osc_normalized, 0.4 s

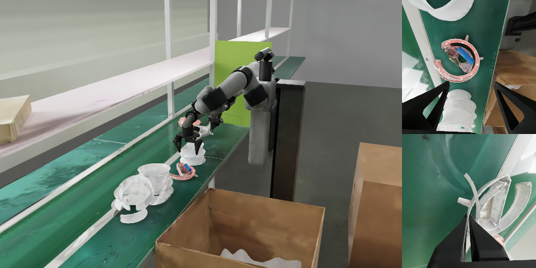R 400 -380 53, 30 13 -95, 87 37 33, 4. L 306 185 140, -1 1 -100, -100 -2 1, 89. Camera -377 1675 829, 36 -87 -34, -92 -38 0

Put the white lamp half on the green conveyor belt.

[0.165, 0.229, 0.001, -0.004, 0.019, -0.103, 1.00, 0.000, 0.000, 0.000, 0.000, 0.000, 0.000, -0.98]
